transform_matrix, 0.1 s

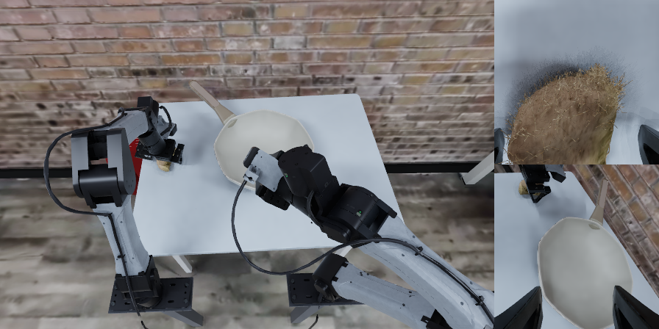R 202 -72 278, 73 43 -53, 68 -53 51, 54. L 418 242 20, 15 -4 -99, -22 -98 0, 98. Camera -138 -33 829, 54 0 -84, -3 -100 -2
right matrix: 0.057 0.680 0.731 0.202 0.730 -0.528 0.435 -0.072 0.682 0.508 -0.526 0.278; gripper: 0.054
left matrix: 0.965 -0.218 0.147 0.418 -0.215 -0.976 -0.036 0.242 0.152 0.003 -0.988 0.020; gripper: 0.098

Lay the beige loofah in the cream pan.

right matrix: 0.056 0.679 0.732 0.204 0.728 -0.529 0.436 -0.072 0.683 0.508 -0.524 0.279; gripper: 0.055
left matrix: 0.965 -0.218 0.146 0.418 -0.215 -0.976 -0.036 0.242 0.150 0.003 -0.989 0.020
